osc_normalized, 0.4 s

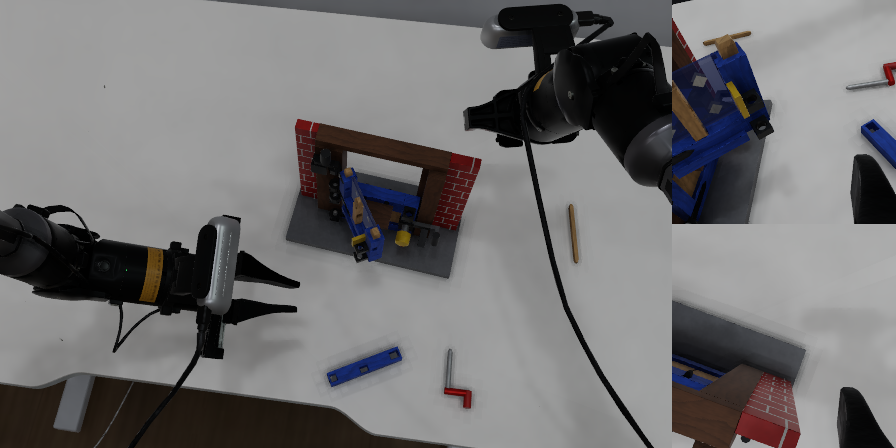R 425 -154 222, 36 11 -93, 24 -97 -2, 25. L 230 68 147, 12 -89 -44, -98 -3 -19, 19. Camera 5 -17 886, 39 5 -92, 13 -99 0

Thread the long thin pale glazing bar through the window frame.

[-0.120, -0.370, -0.449, -0.046, 0.148, -0.096, 0.49, 0.014, -0.005, 0.003, 0.007, -0.003, 0.012, 0.61]
